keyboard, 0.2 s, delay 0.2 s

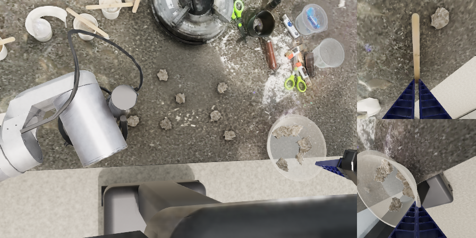R 558 656 -26, -32 93 19, 79 37 -49, 3. L -40 683 43, 0 100 0, 69 0 -72, 9. Camera 734, 24 96 12, 97 -24 0

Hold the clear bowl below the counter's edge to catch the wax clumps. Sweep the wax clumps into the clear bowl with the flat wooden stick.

R> d1 s20 e1 x3 L> d14 r1 e1 x9
